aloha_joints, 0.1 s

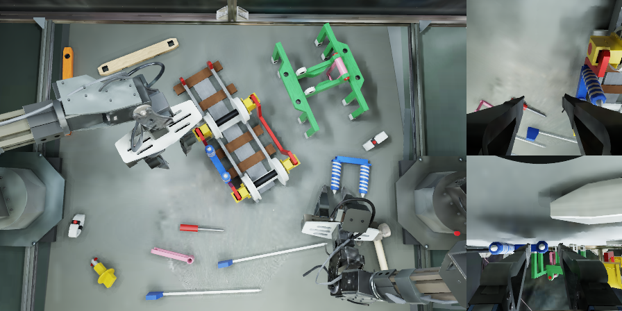R joints 32 23 42 135 -77 -17, 25 -233 15, 86 -8 -50, 11 99 2, 36. L joints 23 5 16 -16 70 -96, 83 107 130, -23 -10 -97, 54 -84 -4, 36. Camera -4 0 845, 13 -1 -99, 1 -100 1
[0.405, 0.081, 0.271, -0.273, 1.224, -1.674, 0.53, 0.560, 0.406, 0.733, 2.362, -1.351, -0.305, 0.53]

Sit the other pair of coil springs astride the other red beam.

[0.405, 0.081, 0.271, -0.273, 1.224, -1.674, 0.54, 0.560, 0.406, 0.734, 2.362, -1.351, -0.304, 0.48]
